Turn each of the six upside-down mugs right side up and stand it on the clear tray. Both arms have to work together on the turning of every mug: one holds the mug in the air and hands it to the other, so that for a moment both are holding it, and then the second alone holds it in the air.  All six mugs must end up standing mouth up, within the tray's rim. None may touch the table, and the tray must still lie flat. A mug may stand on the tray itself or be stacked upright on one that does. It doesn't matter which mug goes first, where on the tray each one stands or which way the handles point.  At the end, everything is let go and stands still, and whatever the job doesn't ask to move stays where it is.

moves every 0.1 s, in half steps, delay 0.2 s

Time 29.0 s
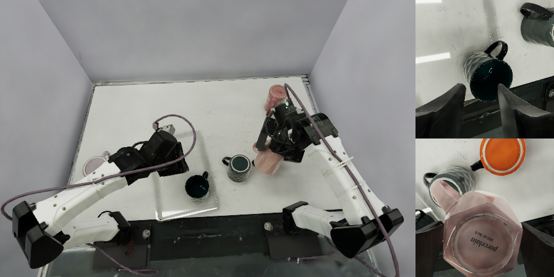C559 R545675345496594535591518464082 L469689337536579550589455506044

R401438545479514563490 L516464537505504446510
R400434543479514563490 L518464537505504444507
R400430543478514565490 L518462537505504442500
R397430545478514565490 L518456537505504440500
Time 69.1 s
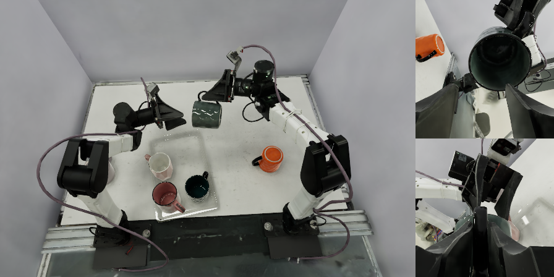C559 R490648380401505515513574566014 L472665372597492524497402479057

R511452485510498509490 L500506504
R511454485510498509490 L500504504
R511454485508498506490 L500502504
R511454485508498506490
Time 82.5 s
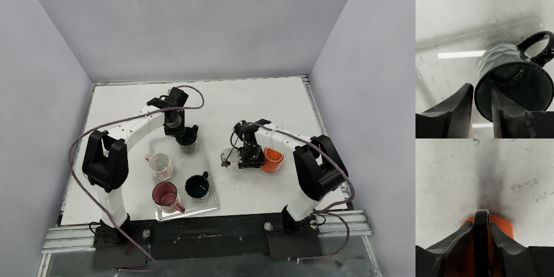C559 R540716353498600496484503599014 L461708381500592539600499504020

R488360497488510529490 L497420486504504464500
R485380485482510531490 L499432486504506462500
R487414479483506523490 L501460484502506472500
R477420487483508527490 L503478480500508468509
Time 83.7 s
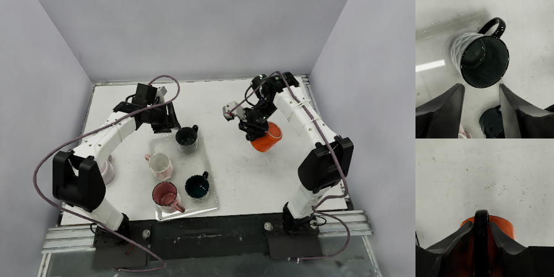C559 R526679361451587489498511599014 L461691377547575547585447499048

R403410515486526565490 L523442489517516437507
R401408523490526570490 L521438487517516437500
R398402531492528572490 L521432489519518437500
R398396533496528572490 L519430487519520439500
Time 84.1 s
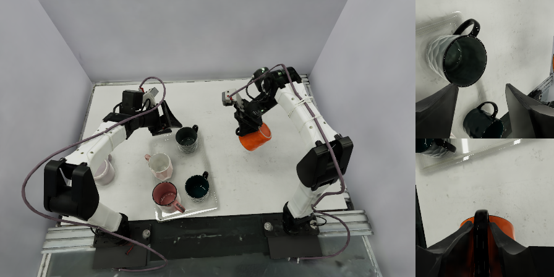C559 R516672363432572491507518598014 L462686376566556549567426495056

R402388527494526572490 L517428485519520441500
R405376525496524574490 L515426483519522443500
R405362523496518576490 L515426481517522445500
R423378514501508562490 L511436483514518459500
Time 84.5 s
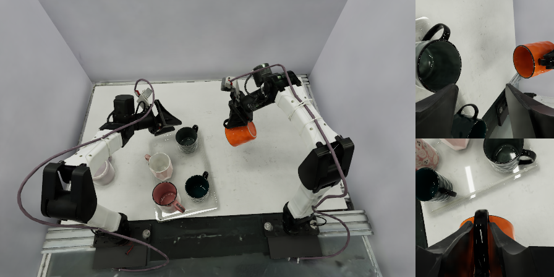C559 R507668368418557500518525595014 L464681376579537549548413489056

R429374512501504560490 L513440485514518463500
R446390505503500548490 L509458486509516474500
R450388501499498550490 L511466485508516472500
R452384499499494550490 L513476487503516474500
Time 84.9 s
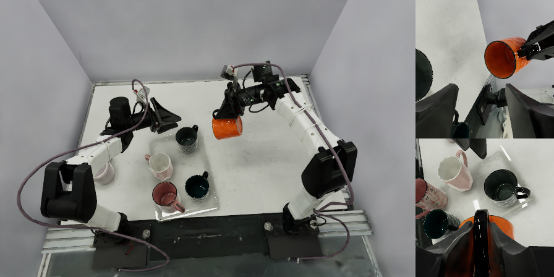C559 R498660373408538508522535591014 L466671374587516546528406480056

R456380498501492550490 L515486487501516474500
R464390492506490542490 L511492489499512480500
R471396488504490540490 L511490489501512480500
R475402485504488536490 L513488489501512482500
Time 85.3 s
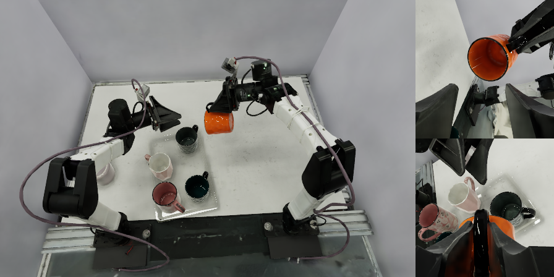C559 R494654377404524510520543588014 L468668374590505543516404478056

R479408483502488534490 L515492489501512484500
R483410483504488532490 L515498489499512486500
R485416483506488530490 L513500487499510488500
R489422485504488528490 L511502489499510488500
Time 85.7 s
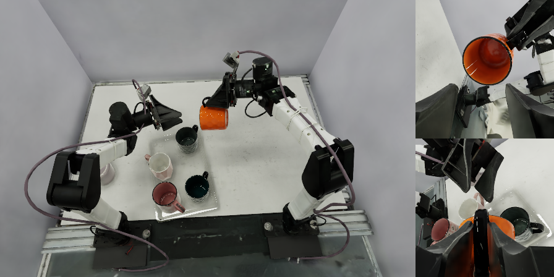C559 R491650377402514509516550585014 L469666374592497539507403477056

R491424487503488526490 L513504489499510490500
R493430488505488522490 L510506493498508492500
R495442488507490518490 L506510492498506496500
R499456490507490514490 L502510494
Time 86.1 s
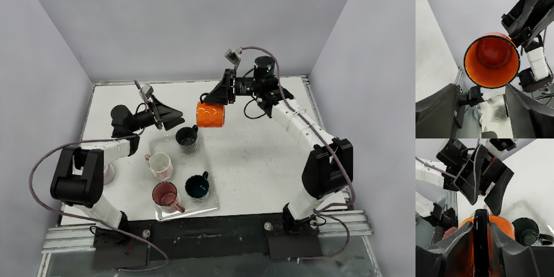C559 R490645377400506507510553584014 L471664373593491537500403476056

R498464492507492510490 L500514496
R500466494508494508490 L500518496
R500468496510494509490 L500520498496504502500
R500468496510496509490 L500520498494504502500
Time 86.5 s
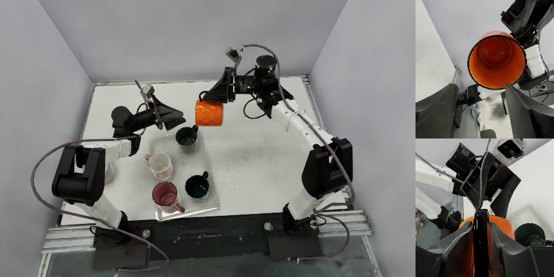C559 R490644377400505506507554584014 L471663372593490536499403475056

R500468496510496507490 L500520498494502502500
R500468496510496507490 L500520498494502502500
R500468496510496507490 L500520498
R500470496510496507490 L500520498
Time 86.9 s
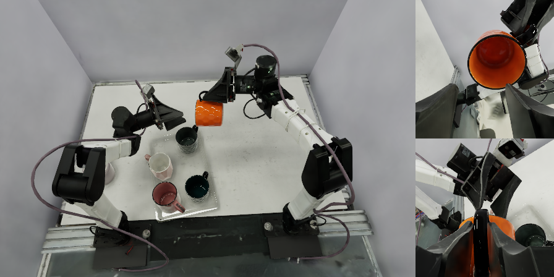C559 R490643377400504506507554584014 L471663372593490535499403476056

R500470496510496507490 L500520500
R500470496510496507490 L500520500
R500470496510496507490 L500518500
R500470496510496507490 L500516498
R500470496510496507490 L500516498
